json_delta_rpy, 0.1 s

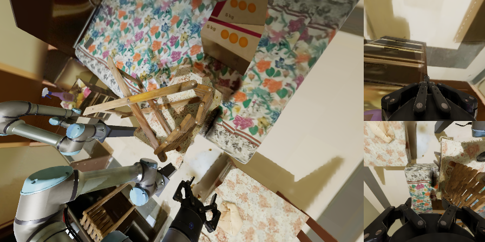R 372 -584 1004, 47 2 -88, 2 100 3, 87. L -172 920 459, -4 53 -84, -100 -8 0, 0. Camera 555 -513 1458, -6 28 -96, 54 -80 -27

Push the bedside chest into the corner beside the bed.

{"left": {"position": {"x": -1.4, "y": 2.8, "z": 1.9}, "rotation": {"roll": 0.5, "pitch": 0.0, "yaw": 0.0}}}
